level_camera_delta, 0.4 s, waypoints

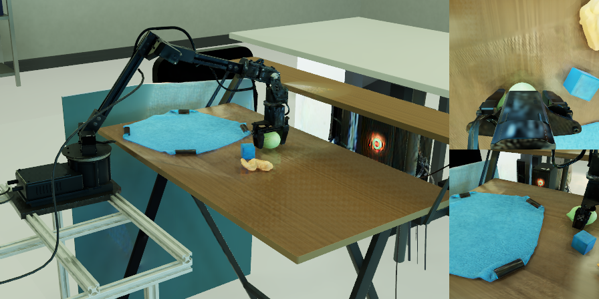R 109 510 1396, 0 100 0, -87 0 -49, 51. Camera 528, 0 35 93, 100 0 0

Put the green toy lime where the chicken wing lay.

R501467500500500500501
